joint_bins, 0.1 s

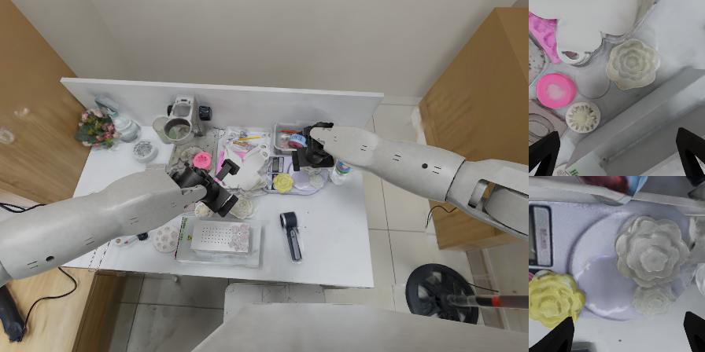R joints -49 -31 87 75 -120 -38 -53, 553 -98 114, 7 1 -100, 10 -99 0, 84. L joints 33 58 -75 -109 74 51 -23, 414 193 184, 18 -15 -97, -64 -77 0, 89. Torso joints -88. Base. Head 0 66. Camera 160 60 935, 40 0 -92, 1 -100 1

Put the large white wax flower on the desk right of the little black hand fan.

128 128 122 125 120 136 122 239 128 128 128 128 128 128 128 253 128 128 128 128 128 128
